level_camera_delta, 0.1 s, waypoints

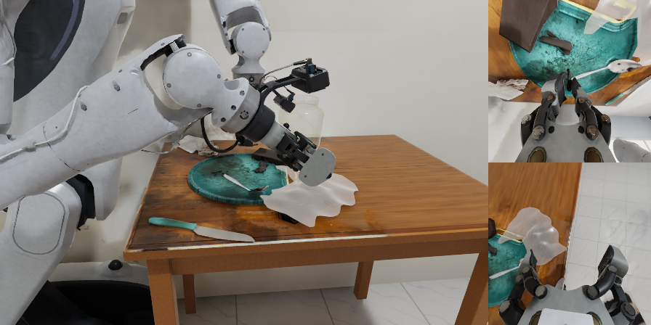R 117 202 496, 78 59 20, 25 0 -97, 121. L 12 266 789, 1 100 0, 21 0 -98, 8. Camera 364, 0 38 92, 100 0 0

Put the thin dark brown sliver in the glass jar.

L498500500500500500495
